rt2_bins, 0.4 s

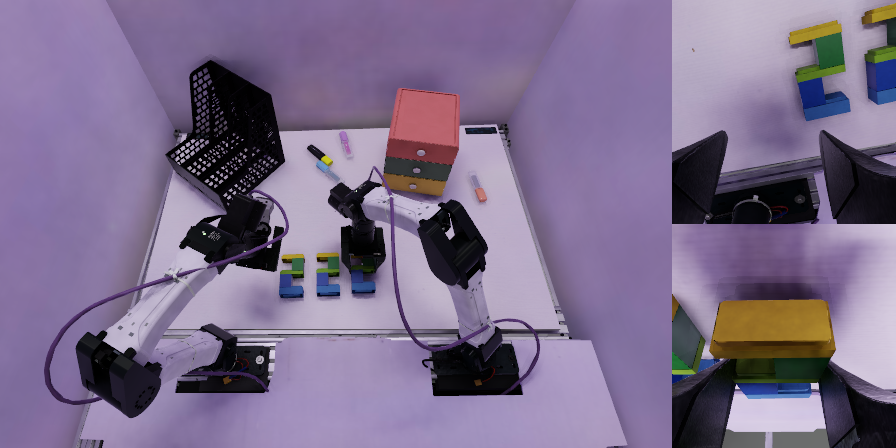R 236 -41 28, -11 0 -99, 1 -100 0, 62. L 207 211 149, 48 -10 -87, -21 -98 0, 74. Camera -185 8 952, 52 2 -86, 0 -100 -2

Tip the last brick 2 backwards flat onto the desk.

0 128 128 128 128 128 128 98 128 128 128 128 128 128 27
